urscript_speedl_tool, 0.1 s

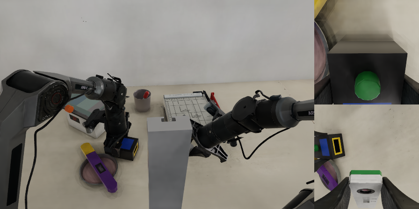R 84 519 464, -54 79 29, 73 61 -32, 34. L -126 612 556, 0 100 0, 25 0 97, 64. Camera 603, 0 62 79, 100 0 0

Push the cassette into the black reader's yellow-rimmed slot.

speedl(in_tool([0.020, 0.006, 0.056, -0.07, -0.14, 1.19]), a=5) # right
rq_move(186) # right
speedl(in_tool([0.000, 0.000, 0.000, 0.00, 0.00, 0.00]), a=5) # left
rq_move(109) # left
